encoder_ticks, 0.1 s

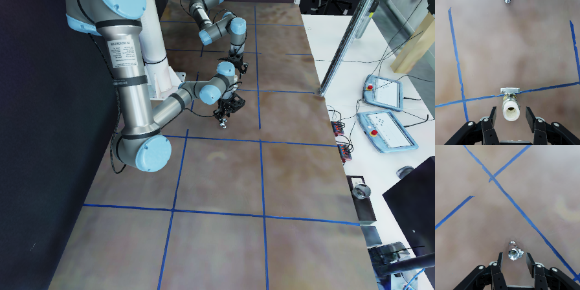R joints 37 -78 111 -84 114 104, 399 -314 76, 0 0 -100, -67 -74 0, 52. L joints -30 -143 -84 -87 -111 31, 447 2 97, -1 -2 -100, -98 19 0, 62. Camera 419 -1131 995, -4 57 -82, 100 6 -1
2468,1156,3307,1089,3347,3229,52,1702,420,1095,1056,786,2398,62

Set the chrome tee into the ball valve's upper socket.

2460,1157,3278,1122,3342,3239,52,1680,432,1035,1105,769,2412,62
